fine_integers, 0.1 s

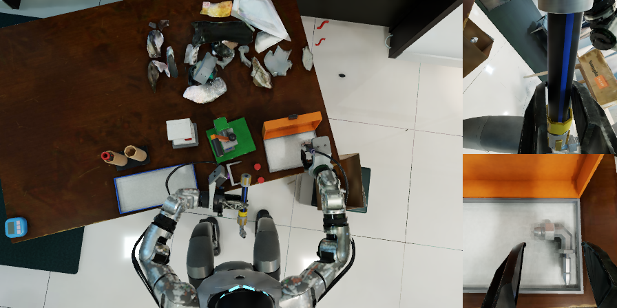R 379 -256 51, 70 9 -71, 13 -99 0, 50. L 224 -34 117, -13 -99 -7, -54 1 84, 17. Camera 261 5 1189, 10 -1 -99, -5 -100 0
37896,-25615,5091,-28598,-1835,-11706,5010,22428,-3360,11708,15541,-5673,3327,1749

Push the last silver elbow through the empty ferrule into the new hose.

38406,-25549,4107,-28678,-1814,-11475,5036,22415,-3370,11723,15529,-5675,3323,0
